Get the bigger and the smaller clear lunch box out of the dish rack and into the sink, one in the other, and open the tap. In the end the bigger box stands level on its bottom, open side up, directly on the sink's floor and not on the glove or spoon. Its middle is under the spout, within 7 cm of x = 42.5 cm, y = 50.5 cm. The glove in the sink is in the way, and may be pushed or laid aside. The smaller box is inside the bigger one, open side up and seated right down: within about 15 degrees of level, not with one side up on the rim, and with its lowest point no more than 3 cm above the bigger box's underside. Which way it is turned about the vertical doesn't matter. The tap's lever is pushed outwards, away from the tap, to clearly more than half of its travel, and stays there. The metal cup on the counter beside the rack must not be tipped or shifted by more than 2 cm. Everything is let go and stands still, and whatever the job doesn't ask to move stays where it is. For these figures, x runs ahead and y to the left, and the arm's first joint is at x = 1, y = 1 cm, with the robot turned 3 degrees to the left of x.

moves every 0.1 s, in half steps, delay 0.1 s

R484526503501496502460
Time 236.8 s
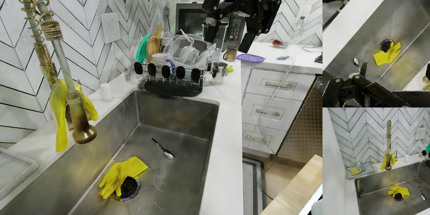C533 R533522338473596489412471463084e649474278

R468550505505492503460
R454574507507488505460
R460562504505490503460
R457566504504488505460
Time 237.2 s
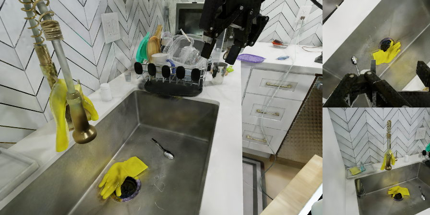C533 R530530339473596490413472460051e648473279

R450566505505488506460
R444574504506486508460
R456558502505490506468
R456560502505488506478
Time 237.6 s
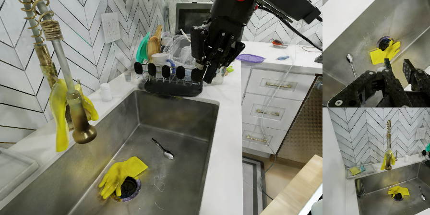C533 R524540339472596492416472454013e645471282

R451564503503488507488
R444574504505486509500
R456558502502488506500
R454562504504488505500
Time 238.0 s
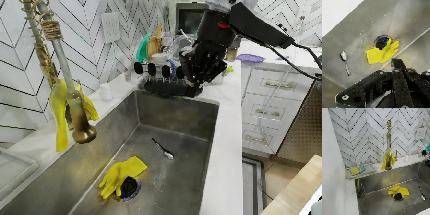C533 R518549340470595493419471449000e641469286

R450564505505488506500
R441574504506486508500
R454560501503488507500
R453564502502488506500
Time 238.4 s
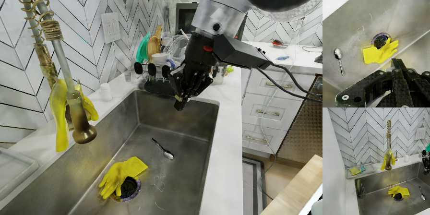C533 R512559341469595494422471444000e635467291

R450566505503488507500
R443574505506486508500
R453560502505488506500
R452564501502488506500
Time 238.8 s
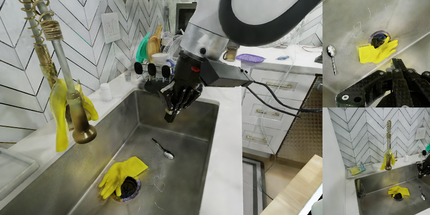C533 R506569342467594495426471439000e627465297

R447566504503488507500
R440574505506486508500
R451558503503490507500
R448562503504488505500
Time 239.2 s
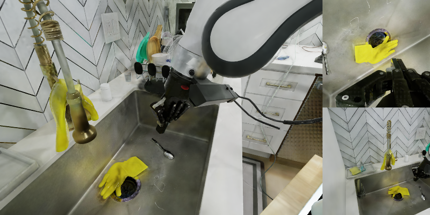C533 R500579343465594496430471435000e619464304

R443564505505486506500
R434570507506484508500
R445556506505488506500
R443562505504488505500
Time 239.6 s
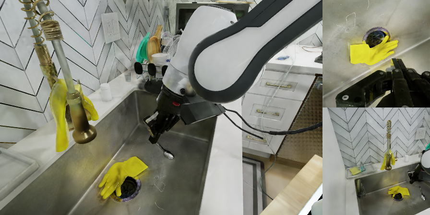C533 R495588343463593497434471431000e609466312

R438566504507486505500
R430574503508484507500
R442556501505488506500
R441562497502490506500
